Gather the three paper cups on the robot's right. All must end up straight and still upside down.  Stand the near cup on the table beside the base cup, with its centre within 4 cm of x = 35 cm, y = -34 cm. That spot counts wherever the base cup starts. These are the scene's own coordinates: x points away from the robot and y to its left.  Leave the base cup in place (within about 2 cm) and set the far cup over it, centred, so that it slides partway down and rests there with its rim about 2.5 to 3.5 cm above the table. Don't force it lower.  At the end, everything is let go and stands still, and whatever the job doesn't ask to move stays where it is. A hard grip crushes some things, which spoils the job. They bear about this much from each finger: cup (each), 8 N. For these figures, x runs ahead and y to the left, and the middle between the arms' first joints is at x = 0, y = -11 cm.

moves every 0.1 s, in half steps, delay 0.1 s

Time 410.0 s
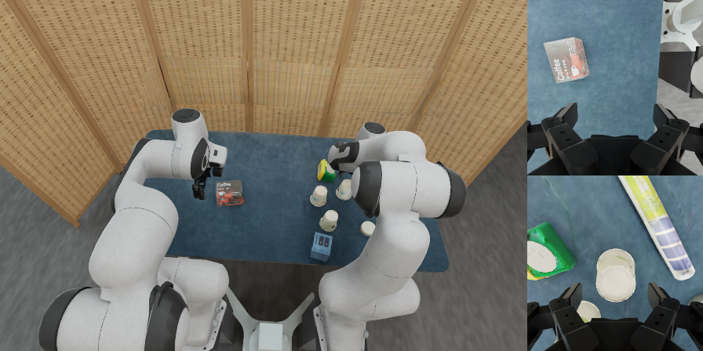C557 R595766419500600500574500433075e574631328 L452718381499600498490498400085e443631265

hold
R502506500
R502512500
R504518500
R504522500
R504522504
R503522506
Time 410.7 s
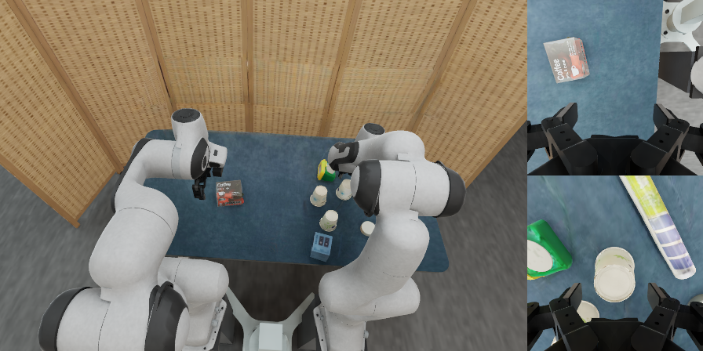C557 R595768418499600499574500433075e575632329 L452718381499600498490498400085e443631265

R503522508
R503522508
R501520510
R501520510
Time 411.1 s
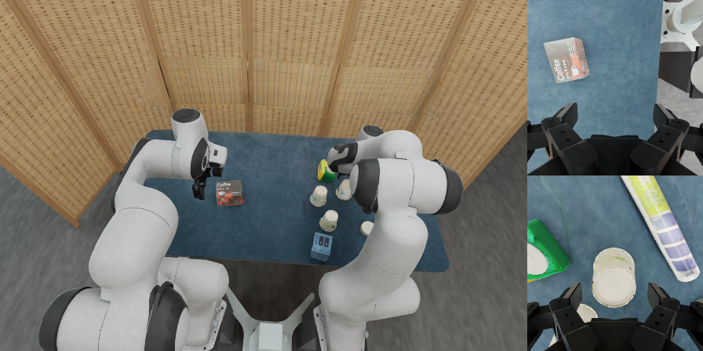C557 R595770418499600499574499433075e575633331 L452718381499600498490498400085e443631265

R501520510
R503516508
R503512508
R503510508
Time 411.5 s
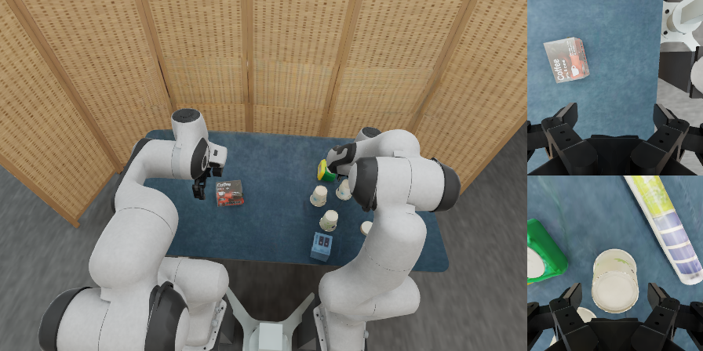C557 R595773418500600499574499433075e575634333 L452718381499600498490498400085e443631265

R503508508502498498482
R503508508502498498482
R503508508502498498482
R503510506
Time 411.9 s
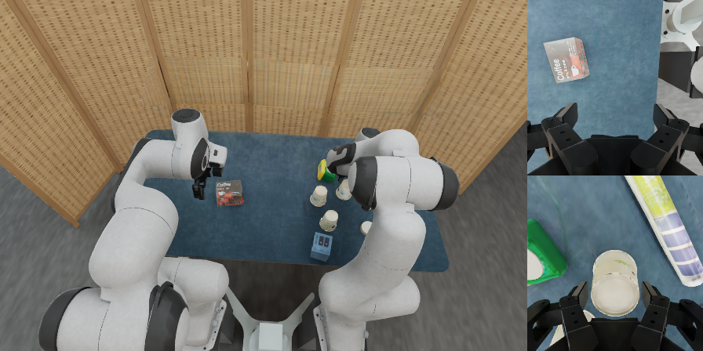C557 R595774418500600498574499433059e575634334 L452718381499600498490498400085e443631265

R503510506
R503510506
R503510506
R503510508
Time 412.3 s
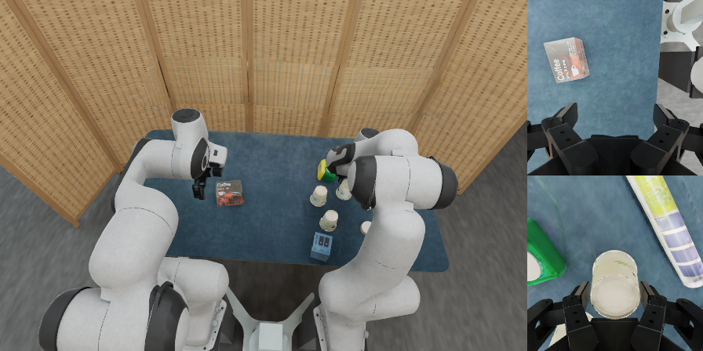C557 R595775418500600498574499433057e575635335 L452718381499600498490498400085e443631265

R503512508
R501512508
R503512508
R503510508
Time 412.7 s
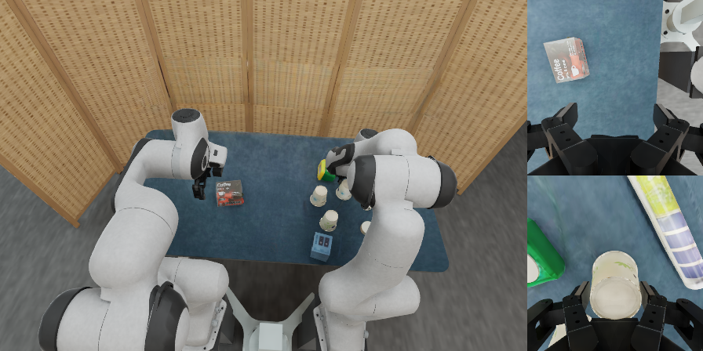C557 R595776418500600498574499433057e575635336 L452718381499600498490498400085e443631265

R503510508
R503510506
R503510506
R503510506
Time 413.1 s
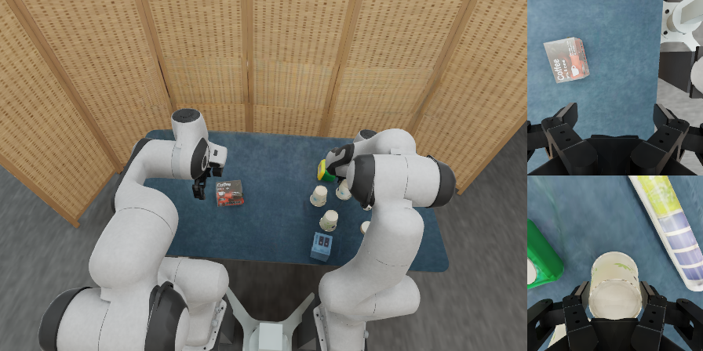C557 R595777418500600498574498433057e575636336 L452718381499600498490498400085e443631265

R501510506
R501510506
R501512506
R501514506
R501516506
R500500500500500500500
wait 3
R500474500
R500446500
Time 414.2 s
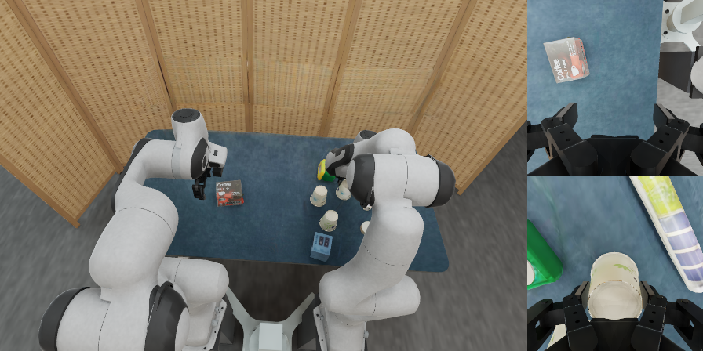C557 R595778418500600497574498433057e575636336 L452718381499600498490498400085e443631265

R500410500502500500500
R500378498
R501370492506500497500
R505378487506500495500
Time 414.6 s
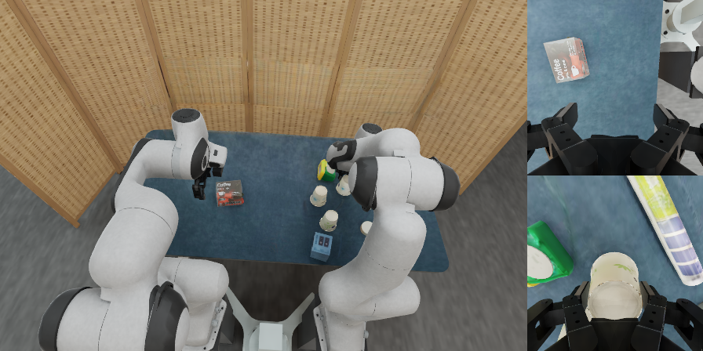C557 R594769420498600497575500433057e575633332 L452718381499600498490498400085e443631265

R508406483503500494500
R510434479501502494500
R512464479501502494500
R512484481499502492500
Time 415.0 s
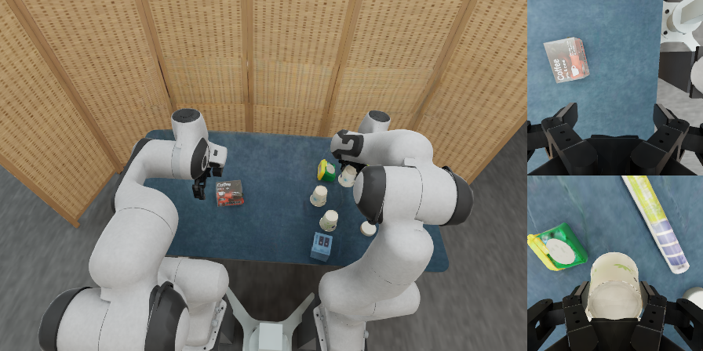C557 R593754421497600500575502434057e574629323 L452718381499600498490498400085e443631265

R512494481499502492500
R512498481499502492500
R512496481499504492500
R512496481499504492500
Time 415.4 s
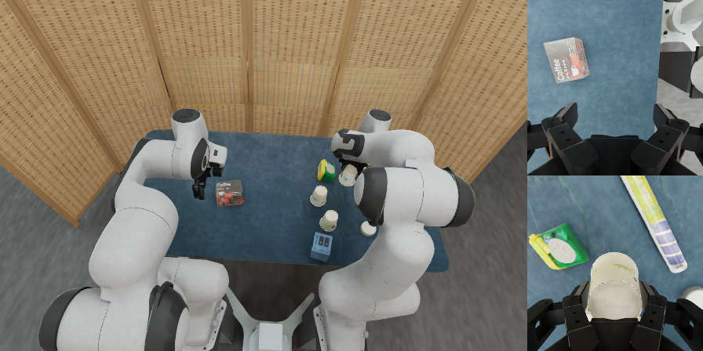C557 R594753421497600500575502434057e574628322 L452718381499600498490498400085e443631265

R508496483499504494500
R503494488
R499492494
R496494498
